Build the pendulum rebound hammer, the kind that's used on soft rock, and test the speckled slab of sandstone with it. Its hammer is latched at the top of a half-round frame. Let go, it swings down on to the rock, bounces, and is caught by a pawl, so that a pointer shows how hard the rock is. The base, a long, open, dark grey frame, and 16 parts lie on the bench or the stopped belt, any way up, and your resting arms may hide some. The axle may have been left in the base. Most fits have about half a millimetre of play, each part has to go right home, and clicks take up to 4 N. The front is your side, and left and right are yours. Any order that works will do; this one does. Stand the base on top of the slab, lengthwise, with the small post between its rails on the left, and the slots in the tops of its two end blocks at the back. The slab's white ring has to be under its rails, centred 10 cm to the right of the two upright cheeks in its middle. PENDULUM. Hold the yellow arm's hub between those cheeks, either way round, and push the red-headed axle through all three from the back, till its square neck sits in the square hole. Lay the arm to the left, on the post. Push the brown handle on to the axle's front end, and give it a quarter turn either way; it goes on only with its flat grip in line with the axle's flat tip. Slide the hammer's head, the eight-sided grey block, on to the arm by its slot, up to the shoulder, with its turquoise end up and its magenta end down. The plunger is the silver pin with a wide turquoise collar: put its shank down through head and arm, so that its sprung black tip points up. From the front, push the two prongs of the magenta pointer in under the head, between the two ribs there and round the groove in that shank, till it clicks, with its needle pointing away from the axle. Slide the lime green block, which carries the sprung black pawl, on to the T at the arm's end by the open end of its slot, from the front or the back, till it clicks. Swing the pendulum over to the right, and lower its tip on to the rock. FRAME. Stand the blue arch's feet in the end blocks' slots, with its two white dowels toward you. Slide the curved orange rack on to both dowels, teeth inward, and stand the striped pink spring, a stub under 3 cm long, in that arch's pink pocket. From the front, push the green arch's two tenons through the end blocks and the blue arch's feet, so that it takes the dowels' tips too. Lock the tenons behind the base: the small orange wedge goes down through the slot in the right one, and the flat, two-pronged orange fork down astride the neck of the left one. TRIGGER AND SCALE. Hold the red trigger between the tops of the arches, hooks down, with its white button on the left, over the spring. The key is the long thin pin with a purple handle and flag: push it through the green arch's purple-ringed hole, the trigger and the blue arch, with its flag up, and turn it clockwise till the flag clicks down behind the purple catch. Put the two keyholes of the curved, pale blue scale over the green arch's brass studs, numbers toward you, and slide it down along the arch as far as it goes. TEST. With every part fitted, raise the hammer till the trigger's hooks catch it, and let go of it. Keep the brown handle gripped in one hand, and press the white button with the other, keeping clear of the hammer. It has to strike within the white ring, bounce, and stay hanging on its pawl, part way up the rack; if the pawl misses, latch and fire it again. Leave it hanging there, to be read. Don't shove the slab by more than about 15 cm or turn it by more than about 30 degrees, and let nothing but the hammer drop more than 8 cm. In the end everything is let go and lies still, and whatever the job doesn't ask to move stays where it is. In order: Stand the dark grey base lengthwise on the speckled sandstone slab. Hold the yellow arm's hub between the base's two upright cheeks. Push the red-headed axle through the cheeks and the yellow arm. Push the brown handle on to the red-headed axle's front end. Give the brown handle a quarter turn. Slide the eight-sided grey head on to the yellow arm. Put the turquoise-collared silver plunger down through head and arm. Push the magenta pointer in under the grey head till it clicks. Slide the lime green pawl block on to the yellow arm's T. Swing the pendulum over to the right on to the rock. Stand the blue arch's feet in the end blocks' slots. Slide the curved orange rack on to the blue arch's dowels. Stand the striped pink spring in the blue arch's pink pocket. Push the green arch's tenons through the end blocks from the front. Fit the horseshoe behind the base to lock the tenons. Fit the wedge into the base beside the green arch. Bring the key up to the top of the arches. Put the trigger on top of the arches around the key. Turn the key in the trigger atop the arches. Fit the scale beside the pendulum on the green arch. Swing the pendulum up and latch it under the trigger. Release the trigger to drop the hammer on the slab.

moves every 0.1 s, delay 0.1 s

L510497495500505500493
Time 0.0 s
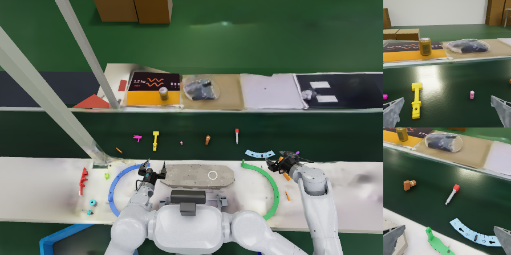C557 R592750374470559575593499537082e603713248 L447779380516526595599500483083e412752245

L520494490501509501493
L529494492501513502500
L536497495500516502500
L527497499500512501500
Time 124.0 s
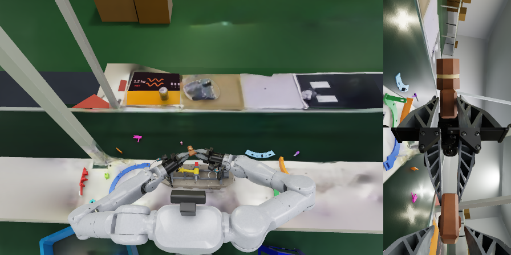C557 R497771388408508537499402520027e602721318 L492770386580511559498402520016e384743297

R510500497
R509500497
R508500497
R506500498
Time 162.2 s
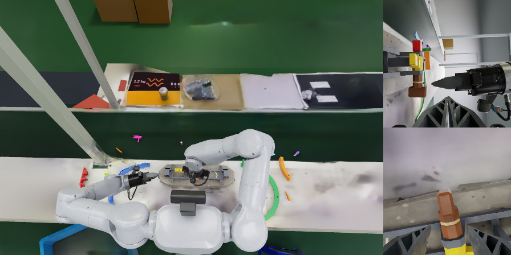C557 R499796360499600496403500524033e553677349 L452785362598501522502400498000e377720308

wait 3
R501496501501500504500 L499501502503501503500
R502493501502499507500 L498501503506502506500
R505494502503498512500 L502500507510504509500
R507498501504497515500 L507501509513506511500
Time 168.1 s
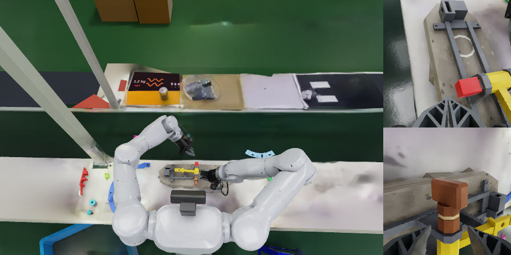C557 R503800362434573515426433502033e591692334 L496798394554577466473477406000e425719355

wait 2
R498502500 L503505497
R496505501 L505508494
R494506501 L506510493
R494504500 L505508494
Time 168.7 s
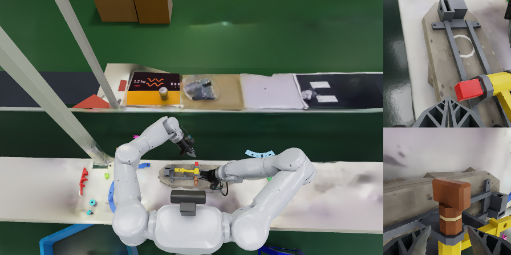C557 R502801363434573515426433502033e590693335 L498800393554577466473477406000e425720355

R494504500 L504507495
R494504500 L504507495
R495504500 L504507495
R495503500 L504506495
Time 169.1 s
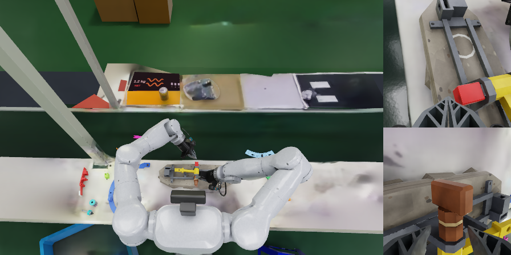C557 R501803363434573515426433502033e589694337 L499803391554577466473477406000e425721355

R495503501 L504506496500500499500
R496502501 L504505497
R496502500 L502503498
R495503500
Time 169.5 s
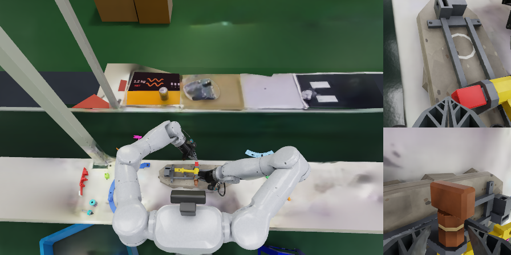C557 R500804363434573515426433502033e588695338 L500804390555576465473477407000e425722355

R495503500
R495503501
R495503501
R495503500
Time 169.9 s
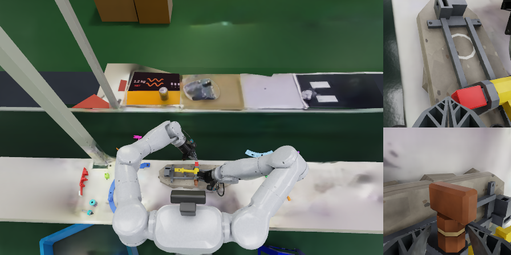C557 R498806363434573515426433502033e586696339 L500805390555576465473477407000e425722355

R496502500499500500466 L501501498
R497500500499500500466 L502501497
R499500500500500500477 L501502496
R499500500500500500477 L500501496
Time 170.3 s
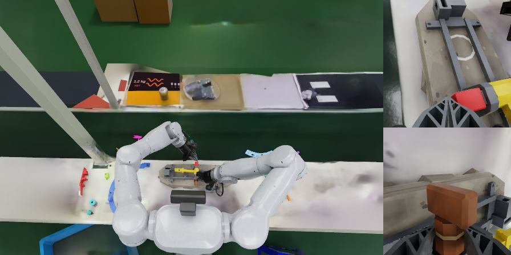C557 R498806363434573515426433503024e586697340 L501805389555576466473478407000e425722355

R499500500500500500477 L499501495
L499500497
L499500497
L499500497
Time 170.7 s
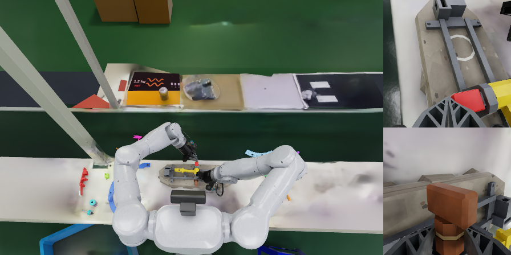C557 R498806363434573515426433503024e586697340 L501805389555576466473478406000e424722354

L499500497
L499500497
L500500497
L500500497
L500500497
L500500497
L500500497
L500500497
L500500497
L500501498
L500501497
L500501496
L500501495
L501501494
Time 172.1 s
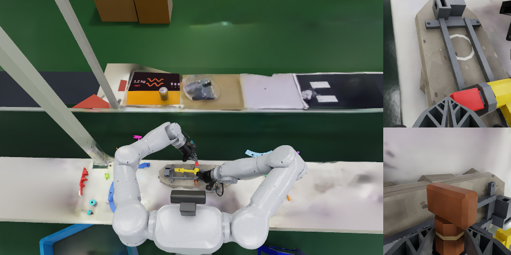C557 R498806363434573515426433503024e586697340 L501805388555576467474478406000e423722354

L501501494
L501501495
L500501495
L500501495
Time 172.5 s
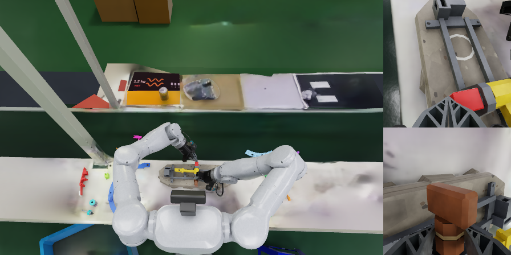C557 R498806363434573515426433503024e584696341 L501805388555576467474478406000e423722354

L501501495
L501501495
L501501495
L501501496
L501501496
L501501496
L501501496
L501501496
L500501496
R500500500500500492490 L500501496
R501501500499500484490 L501501496
R500500500500499481490 L501501496
R500500500500498480490 L500501496
R500500500500498480490 L501501496
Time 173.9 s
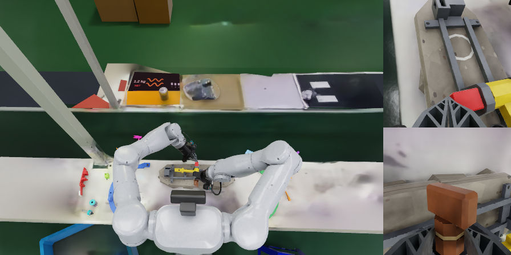C557 R498807363453587514412452504024e578691344 L501805388555576467474478406000e423722354

R500500500500498480490 L501501496
R500500500500499488490 L501501496
R499500500500499496490 L501501497
L500501497
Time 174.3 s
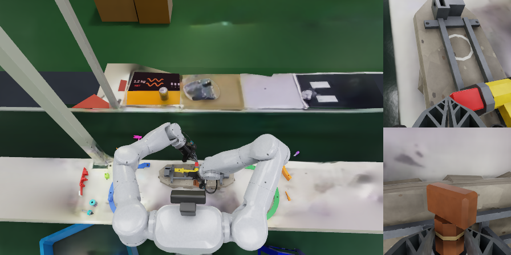C557 R498807363469594513405468504024e568687348 L501805388555576466473478406000e423722354

L500501497
L501501497
L501501497
L500501497
L500501497
L501501497
L501501497
L500501497
L500501497
L501501497
R500500500500500492490 L500499500
R501500500500500484490 L498498503
R500500500500498486490 L497495505
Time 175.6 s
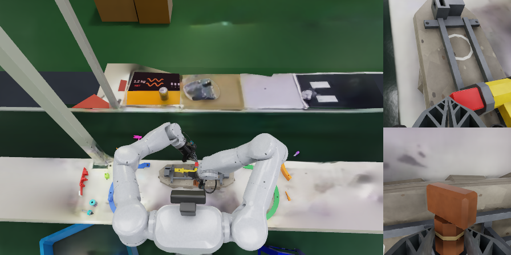C557 R499807363479597513402479505024e565686350 L500805388555576466473477406000e423722354

R499500500500498490490 L497494506
R500500501500499493490 L497493507
R500500500500500494490 L497493509
R500500500500500494490 L496494510
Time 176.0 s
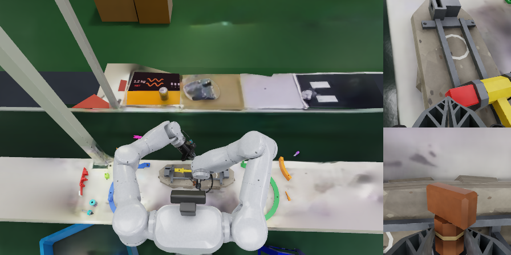C557 R499807363490599512401490504024e556685352 L499803388554576464472476407000e424721355

R500500501500499494490 L496494510
R500500501500499496490 L498495508
R500500501500500497490 L498495509
R500500500500500496490 L498495508
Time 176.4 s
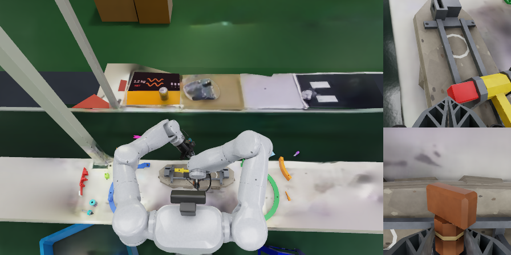C557 R499807363496599512400496503024e552685352 L498801389554576464472476407000e423720355

R500500500500500496490 L498495509
R500500501500500496490 L498494509
R500500501500500496490 L498494509
R500500500500499495490 L498494509
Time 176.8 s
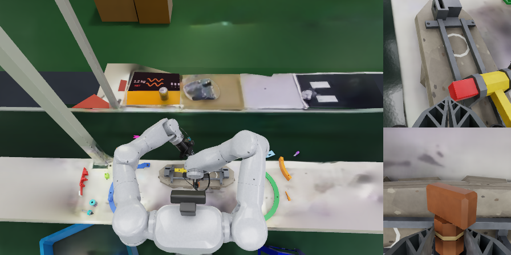C557 R499807363501599512400501504024e549685353 L497800391554576464472476407000e423720355

R500500500500500495490 L498495508
R500500500500500496490 L498495509
R500500501500500496490 L498494509
R500500500500500496490 L498494509
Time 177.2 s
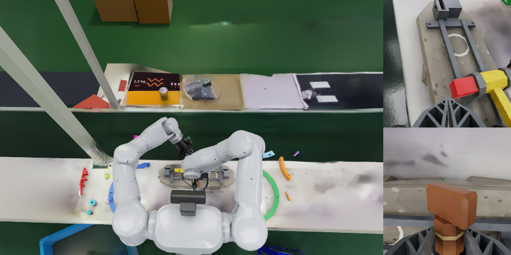C557 R499807363507599512400507504024e544685353 L496799392554576464472476407000e423719355

R500500500500499490490 L499496507
R501500500500499483490 L500497506
R501500500499499480490 L500498506
R500500500499499481490 L500498506
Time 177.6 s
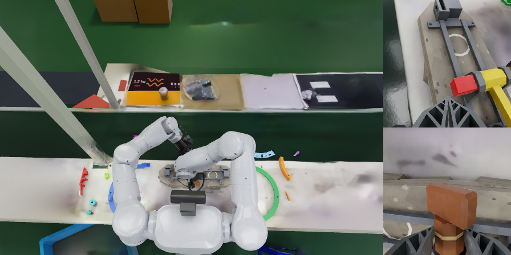C557 R500807363527596511404526504024e534687353 L495798392554576464472476407000e424719355

R499500500500499481490 L500498505e502493502
R499501500500499481490 L501498505e502493502
R499501500499499481490e466527495 L499500504
R499500500499499481490e468530494 L500500502
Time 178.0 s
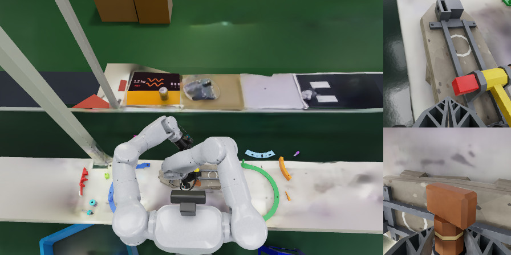C557 R501806363552585510414552503024e519695351 L495798393555576465472477407000e424718355

R499500499499499481490
R498501499499499481490
R498501499500499489490
R497501499500499497490
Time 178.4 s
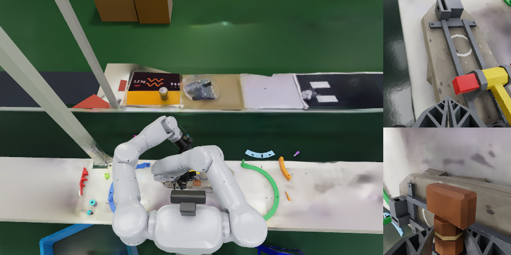C557 R501806363570571509429570503024e509704349 L495798393555576465473477407000e424718355

R498500499
R498500499
R498500499
R498500499
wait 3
R499500500500500500515
R499500500500500500515
R500500500500500500513
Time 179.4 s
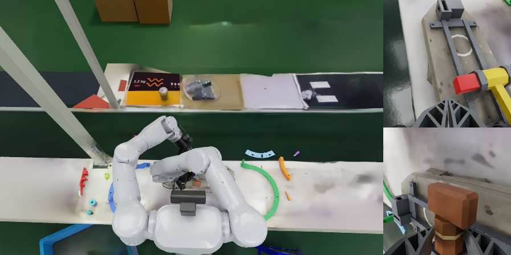C557 R500806363570571510429570502035e508705348 L495798394555576465473477407000e424717355

R502500500
hold
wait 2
R500499500500500502500 L495498499499499501500
R499498500501500505500 L489496499499498503500
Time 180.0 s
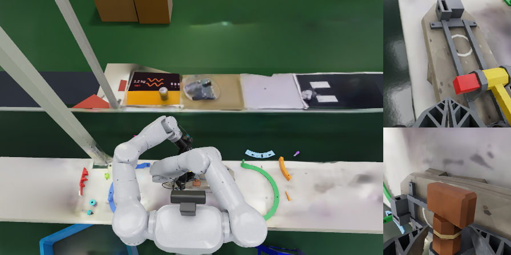C557 R501806363569572509428569502037e508704348 L495797393555576465473477407000e423717355

R497496501501500506500 L485495499499497503500
R498495502500500506500 L485495499499496503500
R498496502500500505500 L485498497499496503540
R498496501501501504500 L485499495499497503540
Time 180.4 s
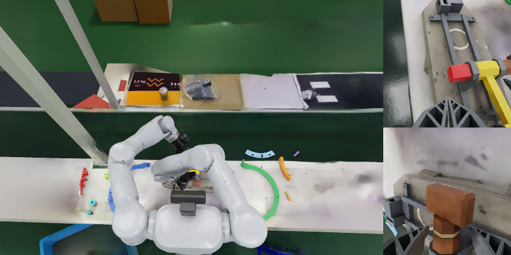C557 R500805363563577509423563502037e511700349 L490796393553578467479474406010e418715354

R497496501501500504500 L485501494498496504540
R498495501501500504500 L485501494498496504522
R498495501501500504500 L485500494499497503509
R498496501500500504500 L485500495499496503500
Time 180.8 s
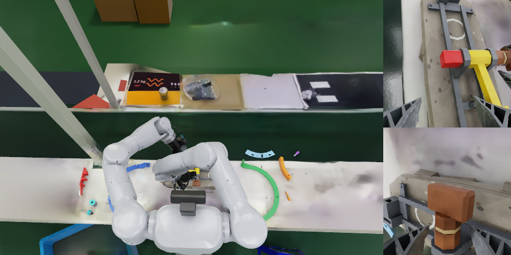C557 R499804362559580510419559502037e514697350 L484796390551580468485471405051e413713352

R498496501500500504500 L485501495499496503500
R498496501500500503500 L489501495499497502500
R498495501501500504500 L488501495499497503500
R498495501501500505500 L487501495499497503500
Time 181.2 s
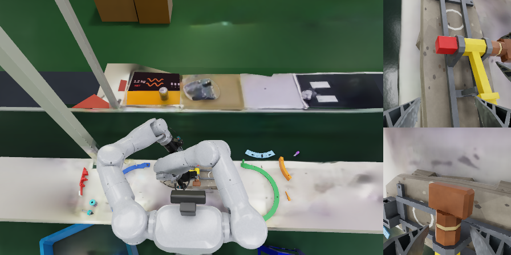C557 R498803362555583510416555502037e517695351 L479796388549581469490470405052e409711350

R499494501500500505500 L485501495499496503500
R498494501500500504500 L485501494498496503500
R498494501501500504500 L485501494498496503500
R497494501501500505500 L486501494499496503500
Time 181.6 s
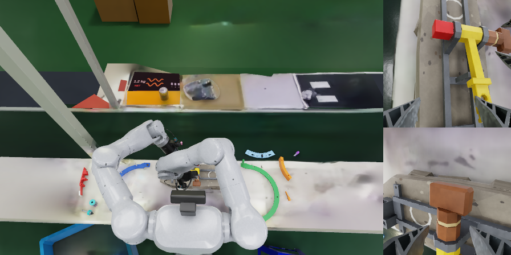C557 R497801362549586510413549502037e520691352 L474797386548583470497467406052e405710347

R498494501500500505500 L486501494499496503500
R499495501501501504500 L488500495499497502500
R499495501501501504500 L488500496499497503500
R498493501500500505500 L487501495499497503500
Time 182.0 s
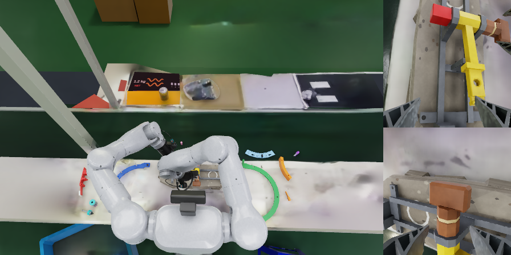C557 R497799362544589510410544503037e524689352 L469797384546584471502466406052e401709345

R499492501500500505500 L486501495499497503500
R499492501501500505500 L485501494499496503500
R499493501501500506500 L485501495499496503500
R499492501501500506500 L485501494499496503500
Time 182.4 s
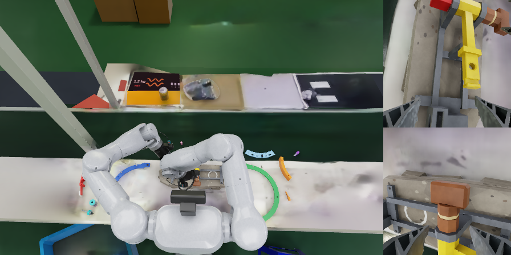C557 R496797361537592510407537503037e528685352 L464797381544585472508465407052e397708342

R500492501500500505500 L485501494499496503500e488502489
R499494501500500504500 L488501495499497502500e490503491
R499496501 L490500495499496502500
R500498501 L488501494499496503500
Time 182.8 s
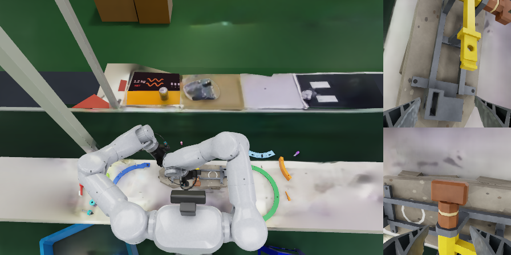C557 R496795361532594510405532503037e532683352 L458798379542586473514464408052e393708339

L486500495500496503500
L485501494499496503500
L485501494499496503500
L485501494499496503500
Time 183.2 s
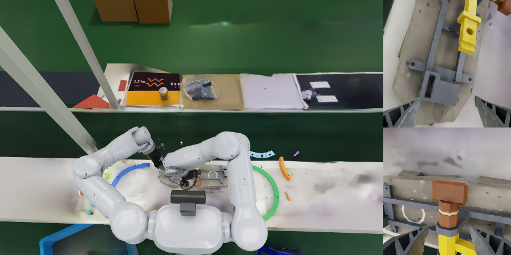C557 R496795362532594510405532503037e533683352 L453798377540588474521464409052e390707335

L485501494499496503500
L488501496499497502500
L488501496500497502500
L487501495500496503500
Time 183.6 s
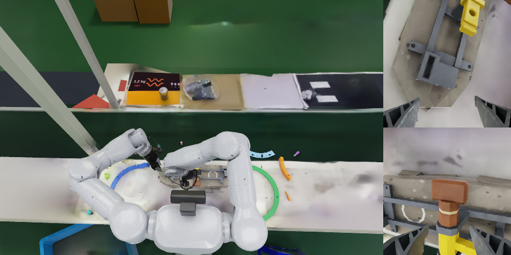C557 R496795362532594510405532503037e533683352 L448798375539589475526464410052e387707332

L486501494499496503500
L486501494499496503500
L485501494499496503500
L485501494499496502500
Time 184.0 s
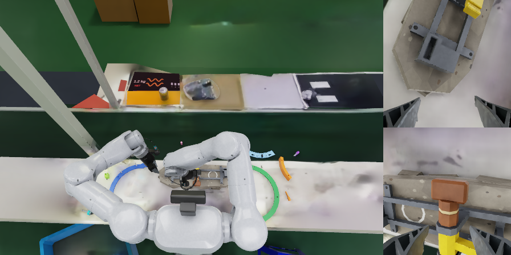C557 R496795362532594510405532503037e533683352 L443799373536590476533464413052e385706328

L485501494500495502500
L488501495500496503500
L488500495499497503500
L487500495499496502500
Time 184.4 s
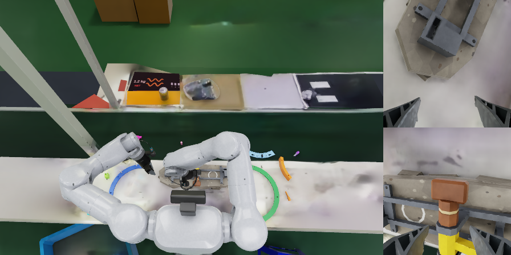C557 R496795362532594510405532503037e533683352 L438799371534591478538465415052e382706324

L486501494499495502500
L486501493500496503500
L486501494500496503500
L485501494499496502500
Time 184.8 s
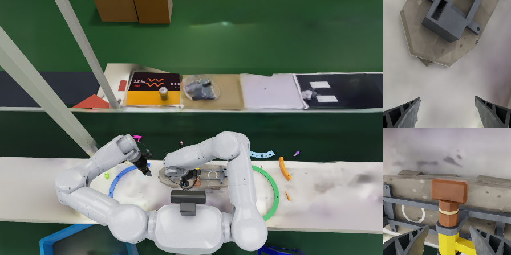C557 R496795362532594510405532503037e533683352 L433799368533592479545466417052e380706320

L485501494499496503500
L488500495499496502500
L489500495500496502500
L487501494500496503500
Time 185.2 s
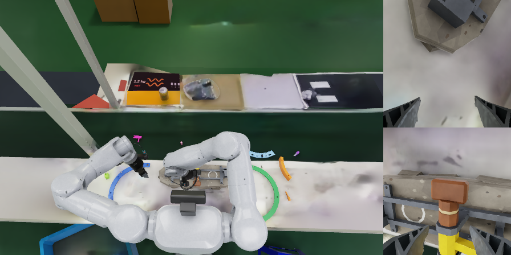C557 R496795362532594510405532503037e533683352 L428800366531593480550466420052e378706316

L486501494500496503500
L485501494500496502500
L485501494499495502500
L485501494499495503500
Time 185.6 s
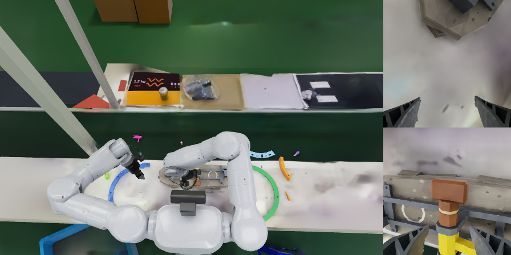C557 R496795362532594510405532503037e533683352 L422800364529594482556468423052e376706312

L486501494500496503500
L489501495500497502500
L489501495500496502500
L487500495500496502500
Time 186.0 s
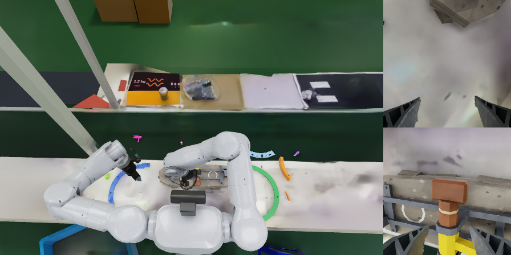C557 R496795362532594510405532503037e533683352 L417801362527595483561470426052e375706308

L485501494500495502500
L486501493499495502500
L486501493499495502500
L486500494500496502500
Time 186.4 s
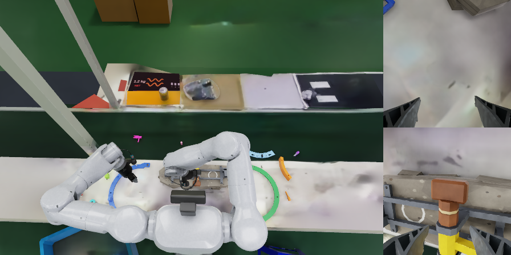C557 R496795362532594510405532503037e533683352 L412801359525596484566471431052e374706304

L485501494500496503500
L489501494499496502500
L489501495500496502500
L487500495500496502500
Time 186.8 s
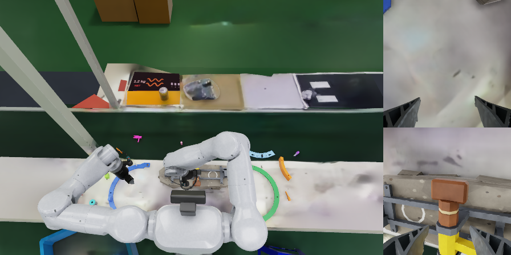C557 R496795362532594510405532503037e533683352 L407801357523596485570473434052e373706300

L486500494500495502500
L486501493500495502500
L485501494500495502500
L486501494500495502500
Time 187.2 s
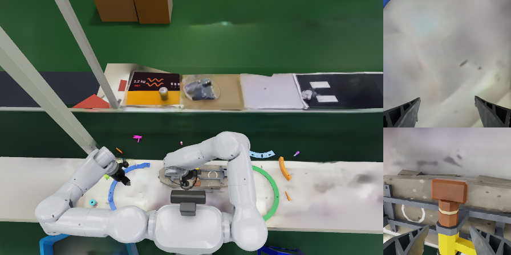C557 R496795362532594510405532503037e533683352 L402802355521597487575475439052e373707295

L485500494500495503500
L488500495500497502500
L489500496500497502500
L487500496500496502500
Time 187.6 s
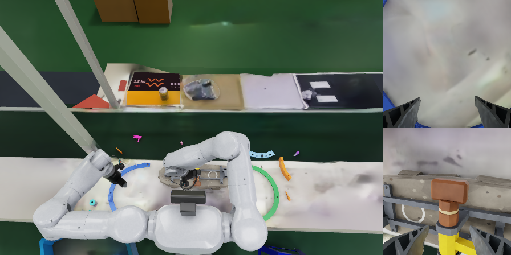C557 R496795362532594510405532503037e533683352 L397802352519597488579477442052e372707291

L485500495501495502500
L485500495501495502500
L485501494500495502500
L485501495500495502500
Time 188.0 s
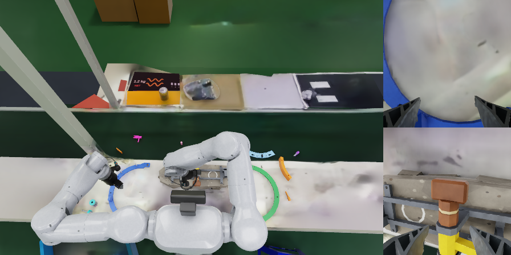C557 R496795362532594510405532503037e533683352 L392802350517598489583480447052e372707288

L484500494500495503500
L488500495500496502500
L489501495500496502500
L487501495500495502500
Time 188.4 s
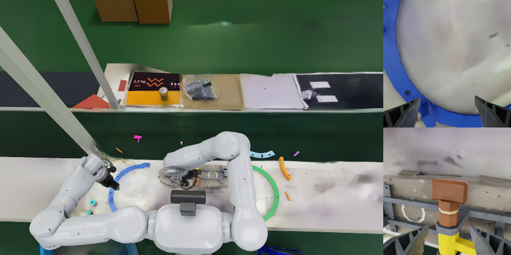C557 R496795362532594510405532503037e533683352 L387803348515598490586483452052e372708284

L485501494500495502500
L484500494501495502500
L484501493501495503500
L485501493500495502500e500495493
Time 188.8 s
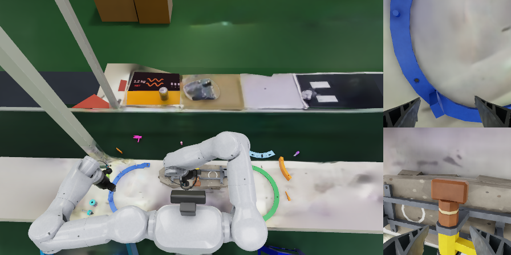C557 R496795362532594510405532503037e533683352 L381803346512599492589486458052e373708281

L486500494500495502500e500493495
L487501494500496502500
L487501493500496502500
L486501494500496502500
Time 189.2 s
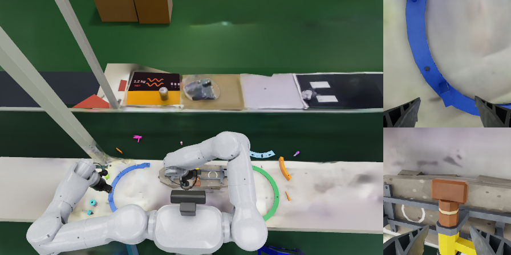C557 R496795362532594510405532503037e533683352 L376803344511599493592488463052e373706279

L485501494500495502500
L484501494501495502500
L485501493501495502500
L485501493500495502500e501493495
